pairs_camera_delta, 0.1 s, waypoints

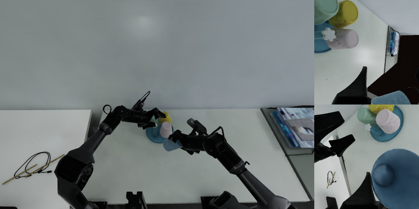R 91 170 724, -50 16 85, 73 61 31, 73. L 6 79 802, 78 17 60, 58 -55 -60, 82. Camera 940, 1 -64 -77

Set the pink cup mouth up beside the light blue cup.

R: position x=+4 y=+53 z=+23 rotation rx=+6.8 ry=+5.1 rz=-17.5 grip=-19 | L: position x=+11 y=-5 z=+8 rotation rx=+12.4 ry=-2.1 rz=+16.1 grip=+1
